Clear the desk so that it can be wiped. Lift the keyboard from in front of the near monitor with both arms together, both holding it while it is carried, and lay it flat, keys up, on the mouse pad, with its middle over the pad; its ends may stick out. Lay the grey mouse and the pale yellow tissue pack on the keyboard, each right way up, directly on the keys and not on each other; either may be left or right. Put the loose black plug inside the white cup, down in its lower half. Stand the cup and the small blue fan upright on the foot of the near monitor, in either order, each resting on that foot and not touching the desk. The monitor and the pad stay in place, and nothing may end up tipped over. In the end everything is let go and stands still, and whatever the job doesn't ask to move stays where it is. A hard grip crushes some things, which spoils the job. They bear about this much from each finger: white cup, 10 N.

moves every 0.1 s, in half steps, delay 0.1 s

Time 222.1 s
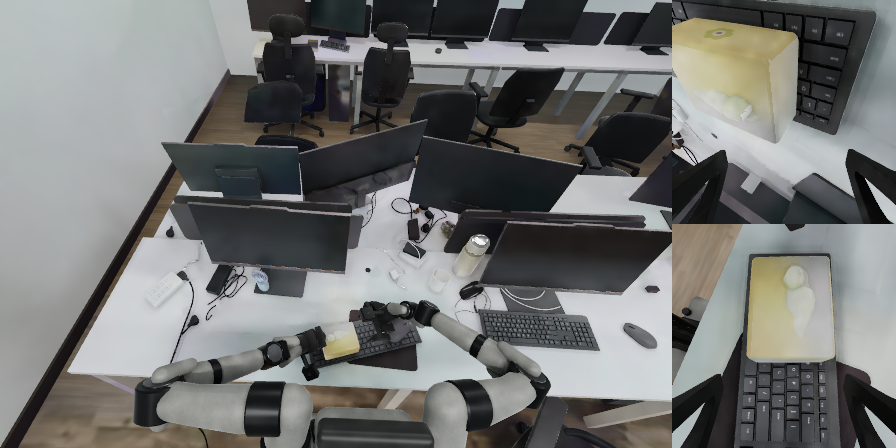C550 R536764349438577483473499596089e621692292 L494770340535584542414547480085e424671277

R513492501 L496494500
R514492504 L496494500
R514492504 L496494500
R515498502 L496496500
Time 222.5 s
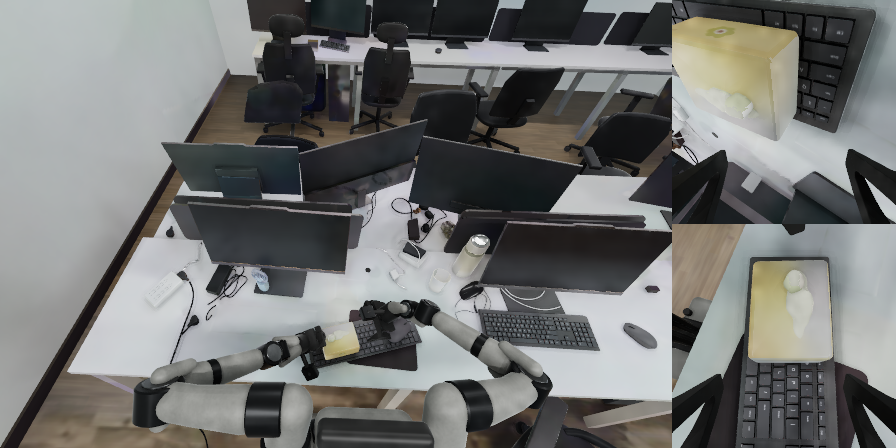C550 R537762349438577483473499596089e621691291 L493769340535584542414547480085e424671277

R513502501 L496498500
R513502501
R513502501
R513502501
R511502502
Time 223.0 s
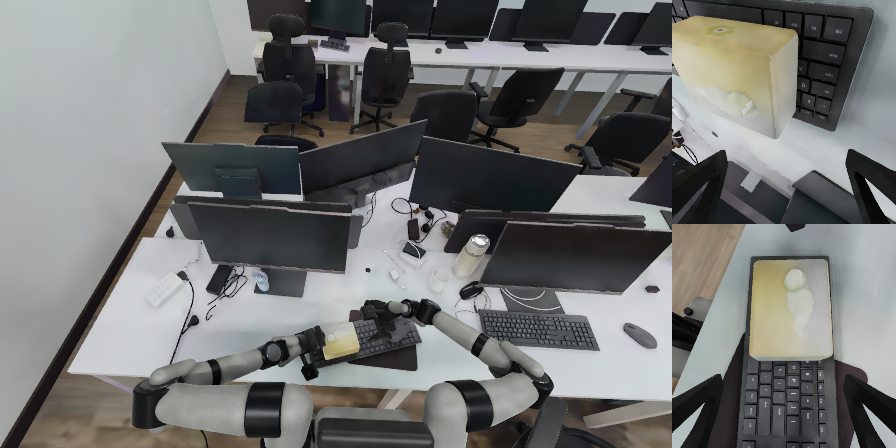C550 R537762349439577483473500596089e622691291 L493768340535584542414546480085e424671276

R505502503
R503502502
hold
L492504505502498501500e500502500
L472512518502498504500e501504503
L439526538503498511500e499506506
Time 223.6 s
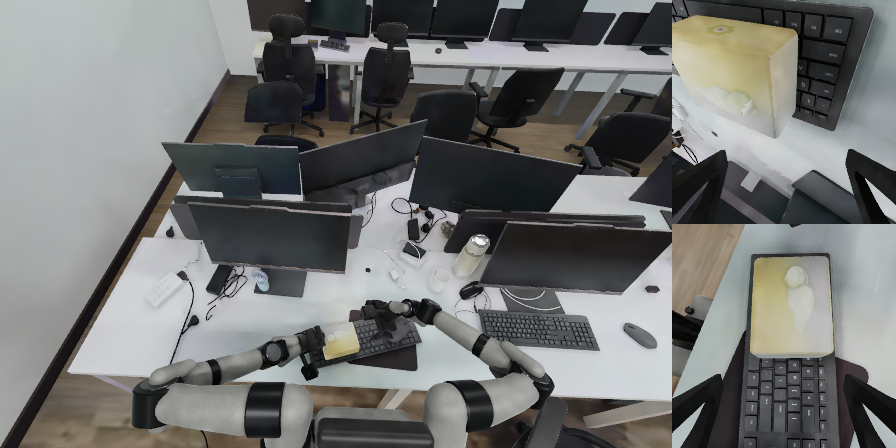C550 R538762349439578483474500596089e622690291 L492768341535583543414547480085e424671277

L400540555505498519500e500510512
L377548562505496522500e499514513
L355550568504496524500e498518518
L336544570501492524500e497522520
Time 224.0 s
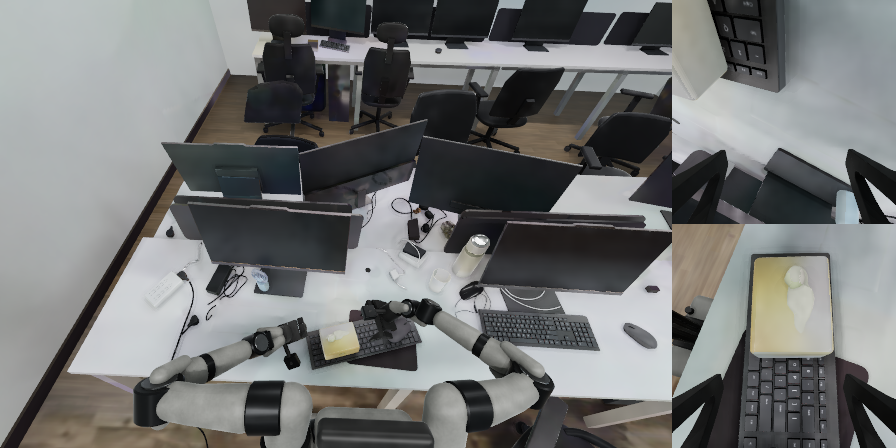C550 R538762349439578483474500596089e622690291 L468776353522586546409535478085e423672278

L317540563499490528500e498522518
L307532552498488527500e498524518
L303526538494484525500e500524519
L302516523494480522500e498524518
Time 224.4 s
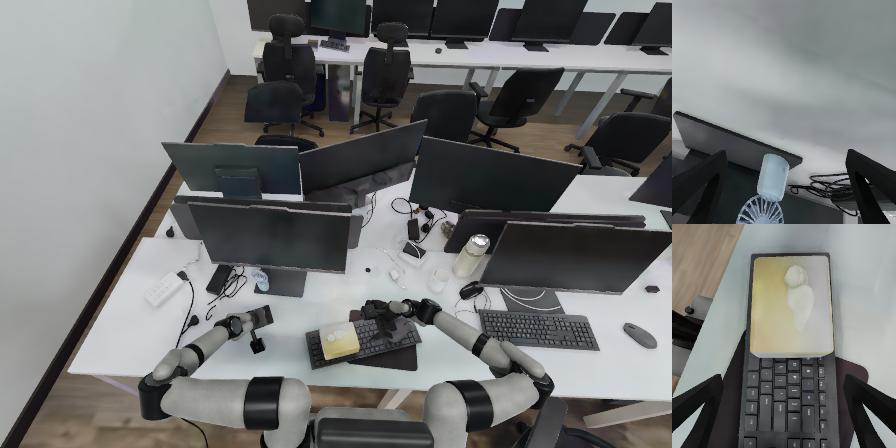C550 R538762349439578483474500596089e622690291 L435780364504588547407520471085e423676281

L313510506493478519500e499524516
L326506489492478516500e499524513
L346504475492478514500e500522512
L370504467491480511500e500520512
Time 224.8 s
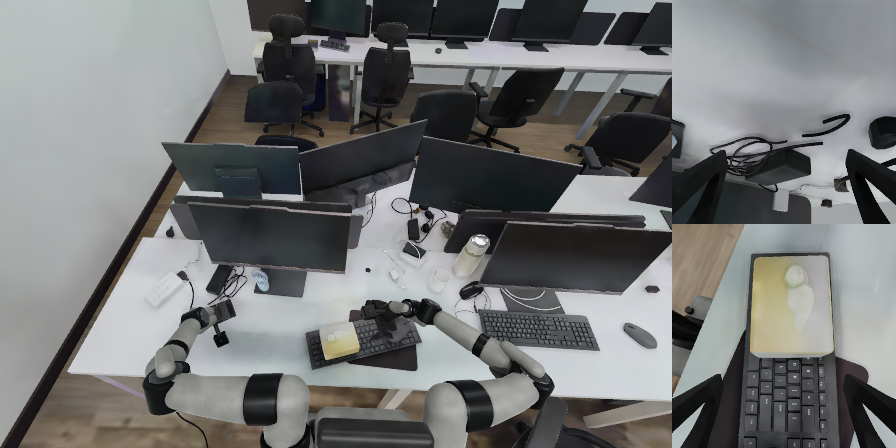C550 R538762349439578483474500596089e622690291 L394779365484589542412506454085e423680284

L397504465493482507500e501518510
L426504471494486506500e500514507
L458504481496492502500e500512504
L484506492e500508504
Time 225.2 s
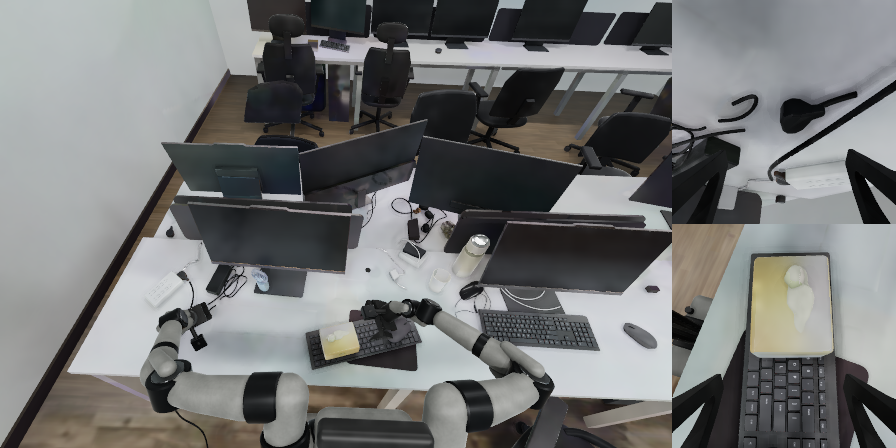C550 R538762349439578483474500596089e622690291 L378779360477590537416501445085e423682285

L496508495
L498508496
L497506498
L497506498
L498506496
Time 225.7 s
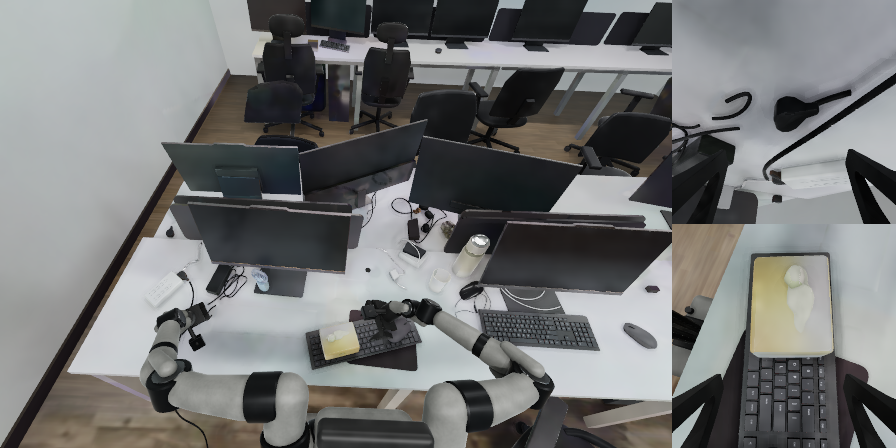C550 R538762349439578483474500596089e622690291 L377779360477590537417502445085e423682285

L499504497
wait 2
R504502505501500498500e500500500
R517510518507500493500e498498503
R535518538516498486500e496496507
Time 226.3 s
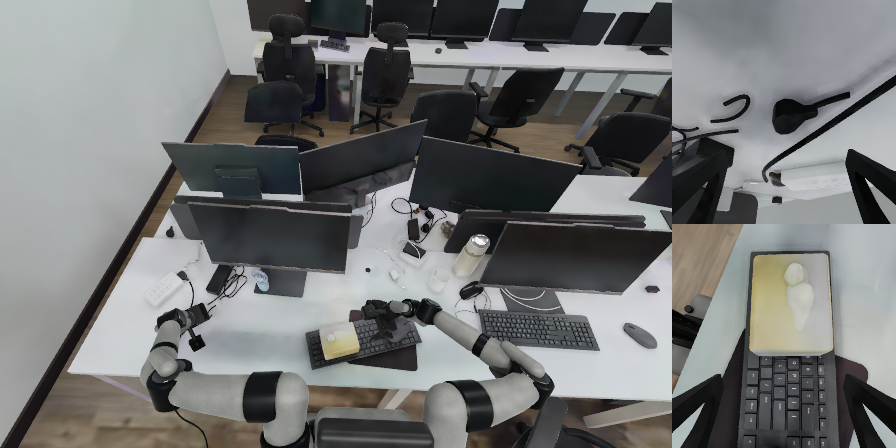C550 R540763350441579485474499597089e621690292 L377779360477590536417501445085e423682286

R548526556523496479500e494496510
R559530567527492475500e491496515
R573530576531490470500e488496516
R587526587533488462500e487494518
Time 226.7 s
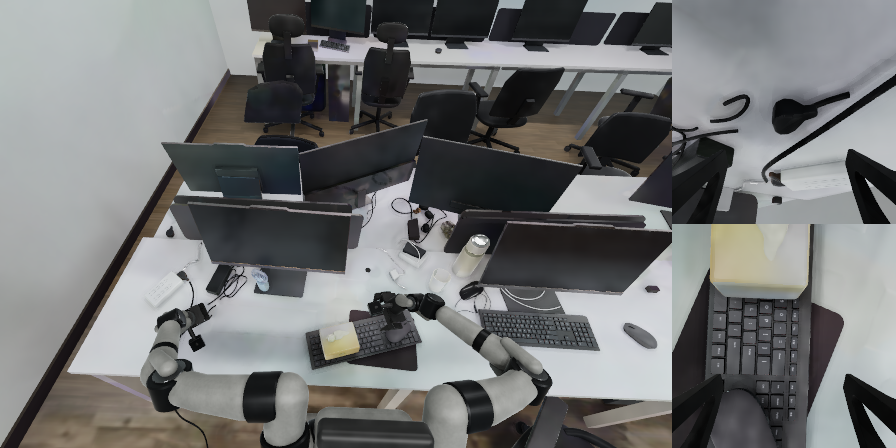C550 R554769364459591498469488594089e620689294 L377779360477590536417501445085e423682286

R597518593534486457500e485492521
R603510592533484455500e485490521
R612502588532484452500e483488520
R614492585530482448500e483488520
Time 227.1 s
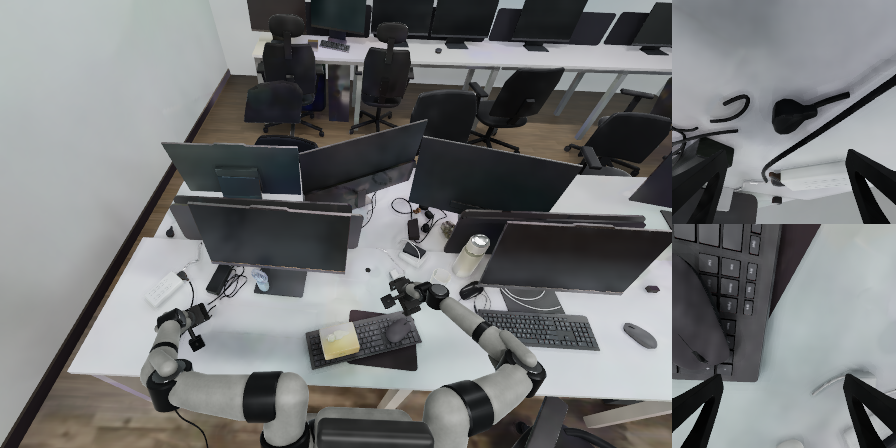C550 R578771383491598519455479587089e617687297 L377779360477590536417501445085e423682286

R610480580525482448500e482488522
R603472573522482450500e480488521
R598468563516482451500e481488519
R588466552513484456500e483488516
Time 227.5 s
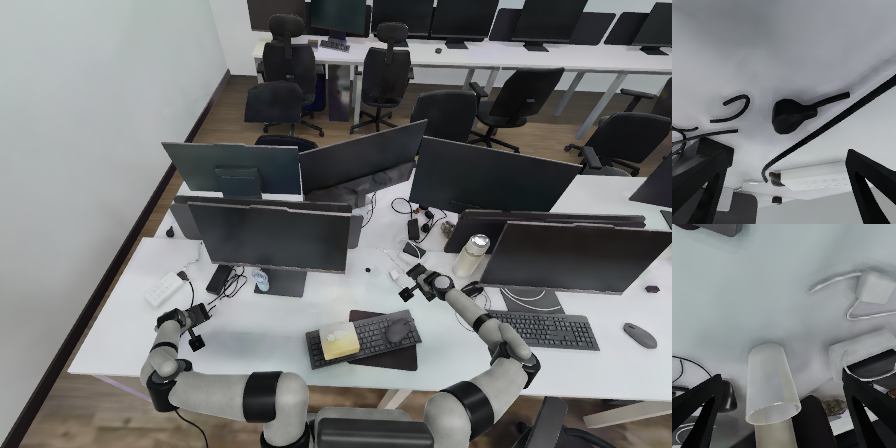C550 R600766397521592533441485579089e614685300 L377779360477590536417501445085e423682286

R572466543510486461500e484490514
R554470534506488468500e487492513
R536478522503490476500e489494510
R516490512501494487500e494498506
